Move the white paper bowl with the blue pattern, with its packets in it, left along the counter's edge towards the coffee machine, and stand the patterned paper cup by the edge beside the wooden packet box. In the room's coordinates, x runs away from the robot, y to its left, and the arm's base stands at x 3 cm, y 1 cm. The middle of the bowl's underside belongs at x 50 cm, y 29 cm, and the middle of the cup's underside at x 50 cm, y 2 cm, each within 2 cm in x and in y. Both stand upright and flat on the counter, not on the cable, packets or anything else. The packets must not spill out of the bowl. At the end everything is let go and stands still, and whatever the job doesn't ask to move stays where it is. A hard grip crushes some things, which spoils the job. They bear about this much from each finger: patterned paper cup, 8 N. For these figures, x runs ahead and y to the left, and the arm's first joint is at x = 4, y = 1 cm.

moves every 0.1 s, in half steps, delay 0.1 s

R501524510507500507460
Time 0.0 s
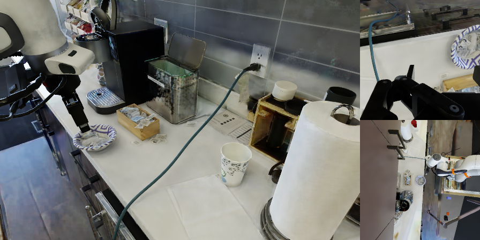C533 R441588379507598519447487584087e342489302

R503548520516502513460
R505572532526502522460
R506586540533502529460
R507588541536502532468
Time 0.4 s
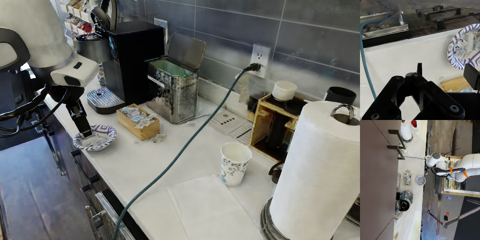C533 R440594382501596527449478583061e347487303

R510586541536502532478
R510580541536502532487
R513576544536502532500
R515568545531502528500
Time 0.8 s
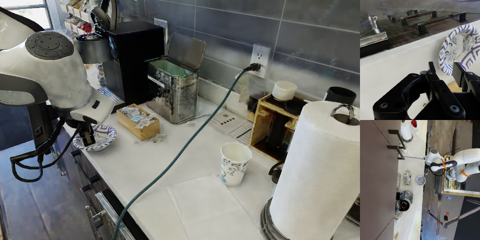C533 R439606387485588545457453577033e363484307

R517560542526502522500
R514550539520500520500
R513536535516498515500
R512526531513498513500
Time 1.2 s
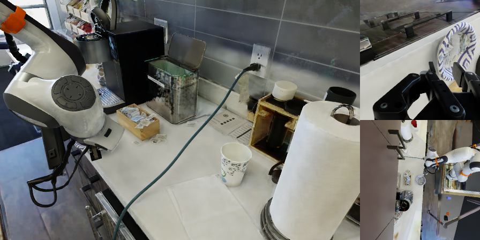C533 R439616391476579557465438571033e376483316

R512520528511498508500
R510514527510498507500
R507512524510498507500
R506510523509500506500
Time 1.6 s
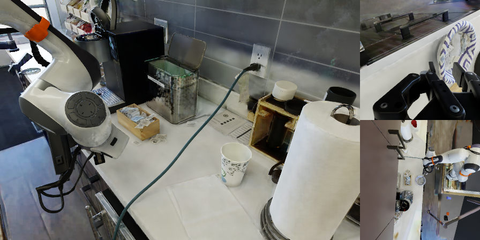C533 R439620394472575560468434568033e382484324

R506510523509500506500
R506510523509500506500
R507506518507500504500
R509502514
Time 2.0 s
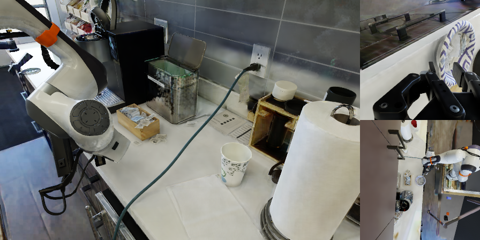C533 R438622396471572562470431566033e384484328

R510498513
R509494511
R509492511
R509492511
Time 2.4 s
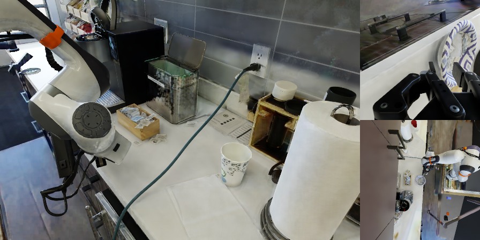C533 R438622396470572563470431566033e385485330

R507494510
R504498507
hold
hold
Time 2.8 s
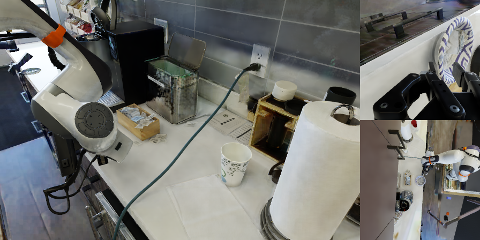C533 R439621397470571564470429564033e385485330

hold
hold
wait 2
R490514516
R483524528
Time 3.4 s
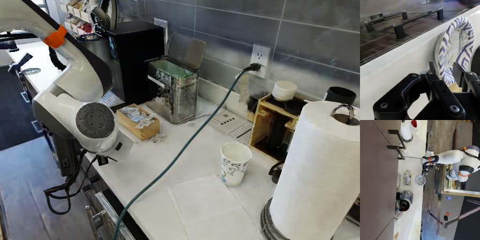C533 R439622398470571564470429564033e386485331

R479534536
R480534528
R485536524
R492532520
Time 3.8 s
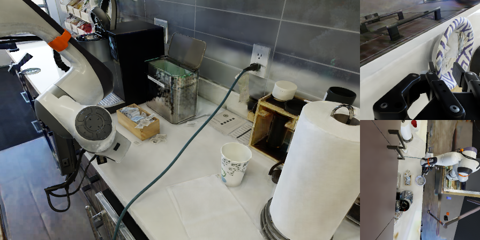C533 R437625402469570565471428563033e387486335

R494528517
R496524516
R496522513
R496522513
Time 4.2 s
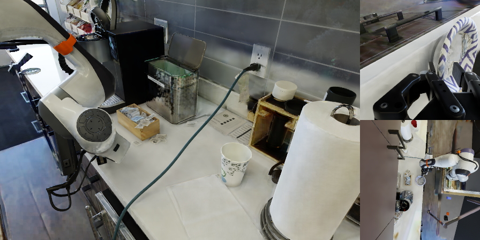C533 R435628405469570565471428563033e388487340

R496522513
R494520511
R496516507
R499512504
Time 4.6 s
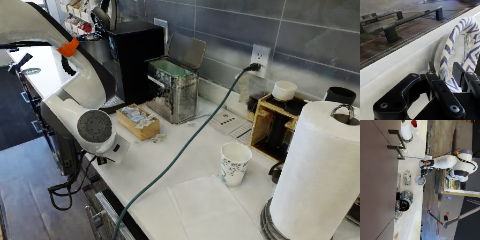C533 R435630407469570565471428563033e389488342

R500508500
R500506500
R500506500
R500506500
R501506499
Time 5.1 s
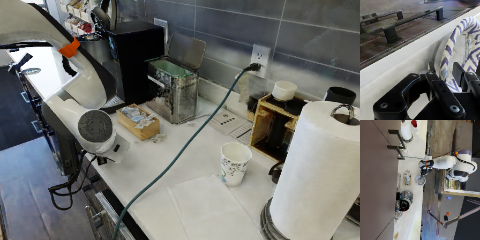C533 R434630407469570565471428563033e389488343

R501506499
R503504497
hold
hold
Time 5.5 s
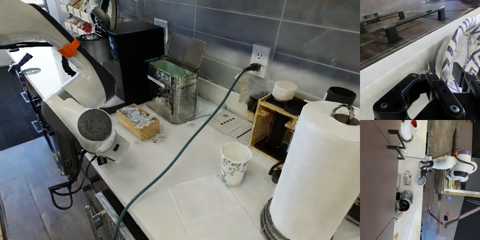C533 R434631408470571564470430564033e389488344

hold
hold
hold
hold
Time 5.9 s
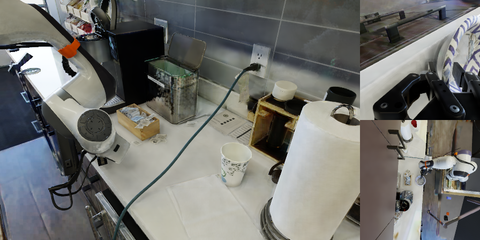C533 R435631407470571564470430564033e389488344

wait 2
R506482486
R511466472
R521444462
R527424459
R518430479
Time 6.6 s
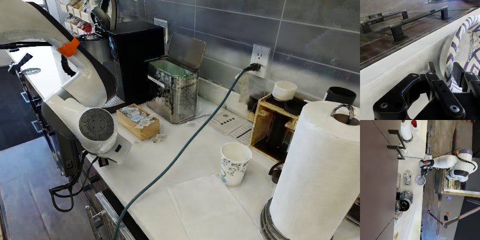C533 R437630404470572562469431565033e389488341

R504446499
R492468511
R483486514
R482494516
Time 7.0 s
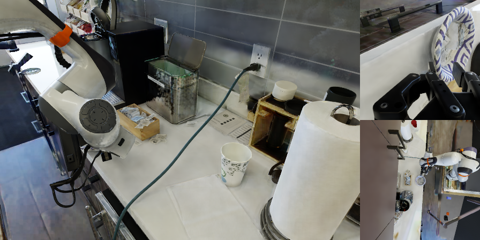C533 R441623403472571564470430564033e387486335

R483494520
R487494518
R492494514
R493496510
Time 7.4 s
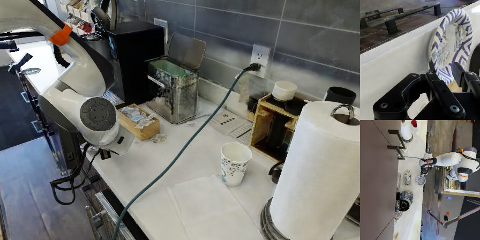C533 R439623405471571564469430564033e386486335

R494496509
R496496507
R496496507
R497496503
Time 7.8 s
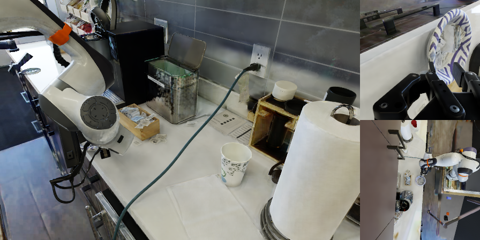C533 R439623406470571564470430564033e386486335

hold
hold
hold
hold
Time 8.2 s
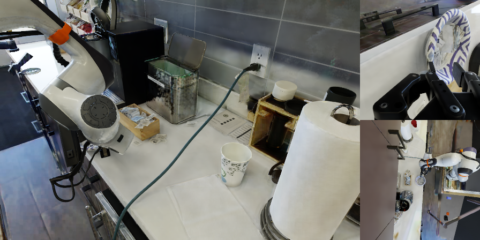C533 R439622406470571564470430565033e386486336

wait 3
R496500479
R494502458
R487516468
R479526482
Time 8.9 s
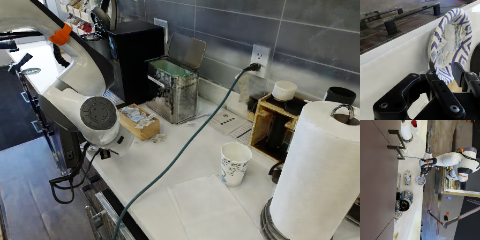C533 R439623404471571564471430565033e386486335

R475532497
R479534507
R480536511
R485536513
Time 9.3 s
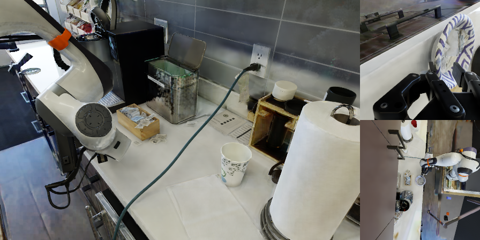C533 R437625403471570565472429564033e387486336

R486536511
R490534510
R493532510
R494532511
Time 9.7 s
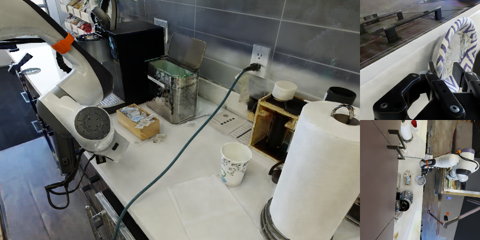C533 R435628405470570565472429564033e387487339

R499526510
R501524507
R504520504
R506518503
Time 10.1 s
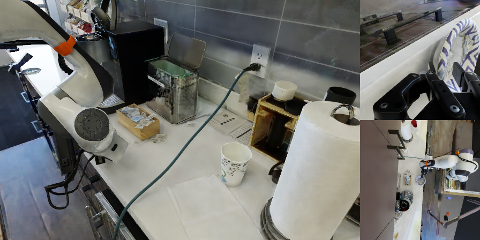C533 R434629406470570565472429564033e388487341

R504516501
R504516501
R503516500
R504512499
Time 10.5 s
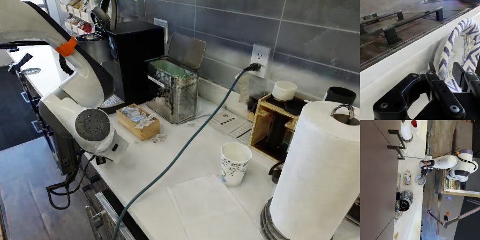C533 R434630407470570564471429564033e388488342

R504508499
R504502499
R504498499
R501498496
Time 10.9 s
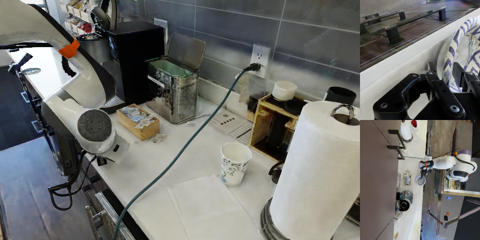C533 R434632407470571563470430564033e389488344

R500498497
hold
hold
R497498500
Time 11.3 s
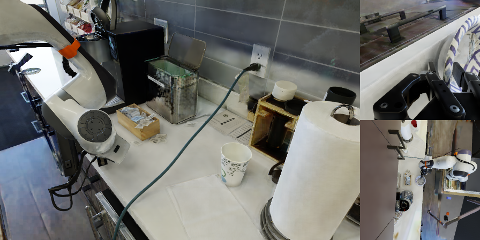C533 R435632407470571564470430565033e389488343

R497498500
R497498500
R497498500
R504482484
R510464470
R521444462
R527422459
R517432477
R504448496
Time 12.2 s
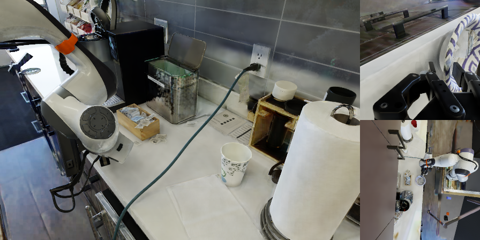C533 R439627402471572563468431565033e388487339

R492470509
R485486513
R485494516497498506500
R486494520
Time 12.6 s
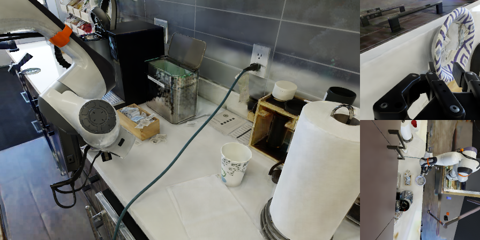C533 R441623403472571564469430564033e387486335

R489494517
R493494513
R497494509
R499494507
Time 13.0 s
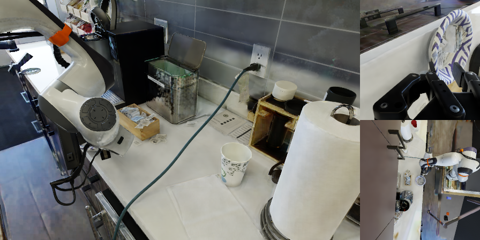C533 R439623404470571564469430564033e386486335

R499496507
R500496503
hold
R501500496
